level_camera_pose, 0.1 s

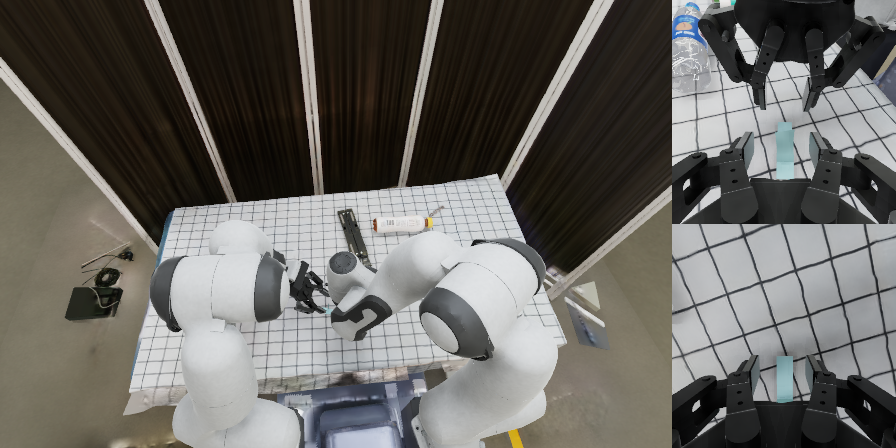R -4 1106 422, 0 100 1, -26 1 -96, 42. L -70 1095 445, 74 63 -23, -26 -4 -96, 50. Camera 1159, -2 82 57, 100 3 0
R499776356500600501474501404042 L482774361574563477474496404050

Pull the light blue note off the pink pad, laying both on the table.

R495780356499600500474500403042 L484779360572566478474495403048
